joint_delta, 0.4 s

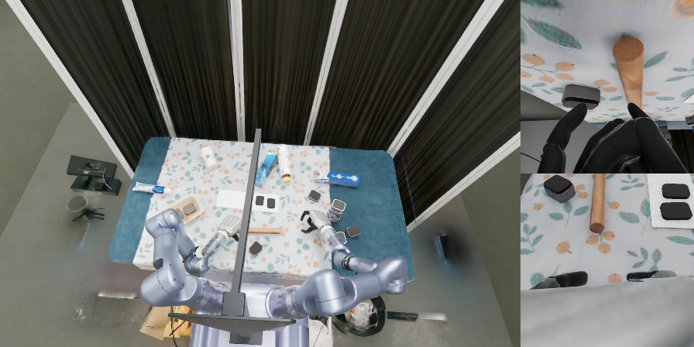R joints 20 -82 24 -88 -75 30 -1, 372 -208 48, -7 76 -64, 100 6 -4, 44, tips -13 90 125, -25 126 141, -30 80 93, -38 85 71, -52 85 59. L joints -61 -101 9 -107 32 86 30, 310 61 51, -12 -72 -69, 99 -17 0, 43, tips 22 89 121, 42 127 137, 34 78 80, 43 82 63, 56 84 49. Camera -140 -34 1329, 52 3 -86, 7 -100 1

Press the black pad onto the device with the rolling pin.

R500500500500500500500498t500500500i500500500r500500500 L533516482510493483446498
